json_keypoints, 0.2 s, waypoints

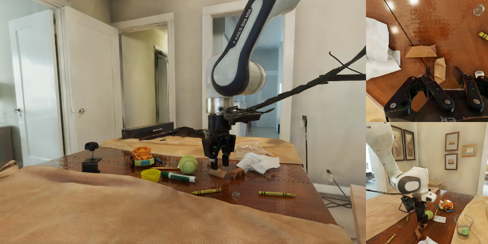R 477 -59 39, -3 2 -100, 24 97 1, 52. Camera 187 530 250, 59 -80 -11, -80 -59 -2
{"arm": {"points": [479.8, -60.9, 158.8, 468.1, -93.7, 38.5, 485.4, -23.8, 39.3]}}

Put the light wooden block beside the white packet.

{"arm": {"points": [484.8, -61.2, 145.8, 476.3, -95.8, 25.8, 493.5, -26.0, 25.9]}}
